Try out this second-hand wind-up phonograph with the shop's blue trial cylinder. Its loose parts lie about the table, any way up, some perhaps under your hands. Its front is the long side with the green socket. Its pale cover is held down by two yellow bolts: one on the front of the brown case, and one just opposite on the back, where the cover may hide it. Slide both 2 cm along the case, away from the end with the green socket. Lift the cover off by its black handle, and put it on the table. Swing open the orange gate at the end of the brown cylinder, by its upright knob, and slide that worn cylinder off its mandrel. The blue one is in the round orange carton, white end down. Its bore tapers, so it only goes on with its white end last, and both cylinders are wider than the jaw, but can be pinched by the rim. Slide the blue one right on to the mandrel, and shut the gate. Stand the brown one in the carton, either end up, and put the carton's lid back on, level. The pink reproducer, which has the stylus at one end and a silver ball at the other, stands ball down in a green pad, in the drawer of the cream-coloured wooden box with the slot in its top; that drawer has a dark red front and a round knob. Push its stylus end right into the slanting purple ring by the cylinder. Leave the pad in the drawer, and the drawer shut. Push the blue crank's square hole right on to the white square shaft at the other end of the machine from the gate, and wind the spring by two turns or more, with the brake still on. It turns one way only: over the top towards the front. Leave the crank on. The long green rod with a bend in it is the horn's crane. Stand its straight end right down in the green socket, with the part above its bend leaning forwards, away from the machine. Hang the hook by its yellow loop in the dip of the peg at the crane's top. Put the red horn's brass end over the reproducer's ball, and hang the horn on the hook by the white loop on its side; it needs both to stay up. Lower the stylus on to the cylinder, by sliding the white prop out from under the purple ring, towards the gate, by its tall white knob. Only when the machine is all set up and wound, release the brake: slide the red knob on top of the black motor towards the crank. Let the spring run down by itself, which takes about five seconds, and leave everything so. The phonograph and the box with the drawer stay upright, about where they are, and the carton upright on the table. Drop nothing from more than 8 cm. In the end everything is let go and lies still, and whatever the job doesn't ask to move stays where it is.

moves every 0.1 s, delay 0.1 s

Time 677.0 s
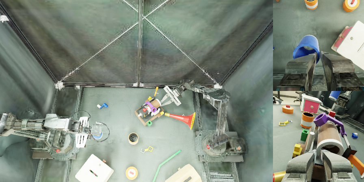C563 R545784363421525444561527426008 L445751303530596499502500600004

R504500505
R505500506
R506500507
R505500506
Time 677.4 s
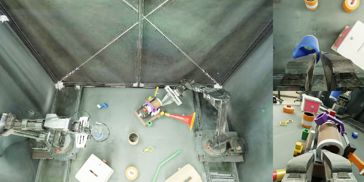C563 R547784364421525444561527426008 L445751303530596499502500600004

R505500506
R505500505500500500500
R504500505
R501499504
